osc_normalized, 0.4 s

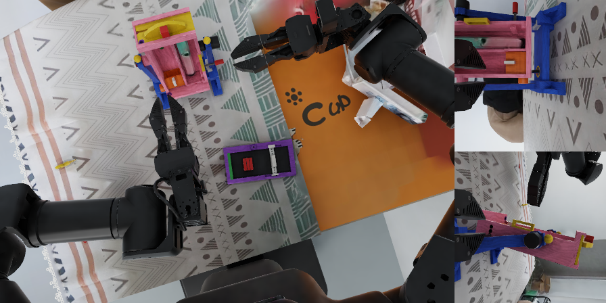R 460 -150 113, 4 97 -26, 99 -6 -9, 19. L 405 37 155, 94 -5 -34, 6 100 0, 18. Camera 271 -55 808, -1 -1 -100, -31 -95 1

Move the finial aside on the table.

[0.000, 0.000, 0.000, 0.000, 0.000, 0.000, 0.62, 0.025, 0.070, 0.031, -0.021, 0.026, -0.018, 0.65]
